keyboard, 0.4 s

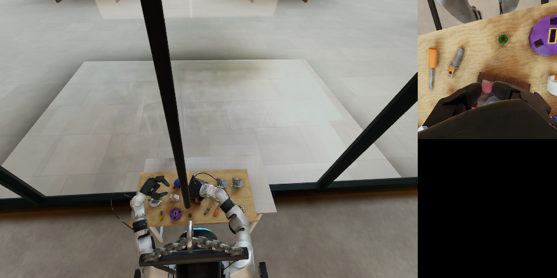R -50 927 401, 7 99 -15, -98 9 15, 13, tips -25 69 123, -24 89 121, -58 39 54. L -191 849 418, 93 36 0, 18 -45 88, 24, tips 13 64 125, 12 91 123, 46 35 50. Camera 1056, 1 75 66, 100 -1 0

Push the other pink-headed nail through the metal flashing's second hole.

R> d1 r1 w2 x13 L> z6
